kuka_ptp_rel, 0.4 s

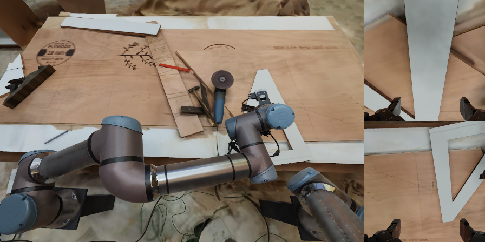R joints 44 -127 111 -94 -71 -40, 367 -612 406, 46 -1 -89, 3 100 0, 87. L joints 12 -23 29 -117 -62 -49, 449 -337 104, 52 -22 -82, 39 92 0, 88. Camera 82 1 754, 43 4 -90, 3 -100 -3

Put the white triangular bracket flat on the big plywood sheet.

L: PTP_REL {A1 -0.01, A2 0.04, A3 -0.05, A4 0.01, A5 0.01, A6 -0.01}
